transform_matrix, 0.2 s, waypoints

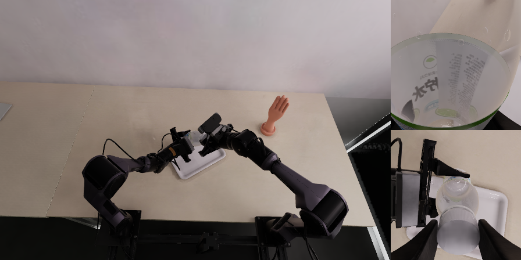R 288 -10 247, 44 48 -76, 75 -66 2, 39. L 354 56 127, 75 -55 -36, -63 -46 -62, 59. Camera -113 28 951, 53 1 -85, 6 -100 3
right matrix: 0.486 0.755 0.440 0.288 0.582 -0.656 0.481 -0.010 0.652 0.022 -0.758 0.247; gripper: 0.039
left matrix: -0.179 -0.633 0.753 0.354 -0.697 -0.459 -0.551 0.056 0.695 -0.624 -0.359 0.127; gripper: 0.059

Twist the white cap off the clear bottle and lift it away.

right matrix: -0.034 0.891 0.452 0.288 0.861 -0.204 0.466 -0.014 0.508 0.405 -0.760 0.246; gripper: 0.028
left matrix: -0.181 -0.629 0.756 0.354 -0.690 -0.466 -0.554 0.054 0.701 -0.622 -0.350 0.128; gripper: 0.053
